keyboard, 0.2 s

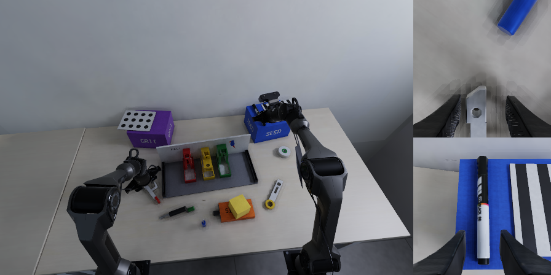R 245 706 669, -15 77 62, 97 0 23, 32. L -296 851 413, -11 98 15, 76 -1 65, 44. Camera 874, -2 79 62, 100 3 0

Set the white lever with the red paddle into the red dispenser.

L> f1
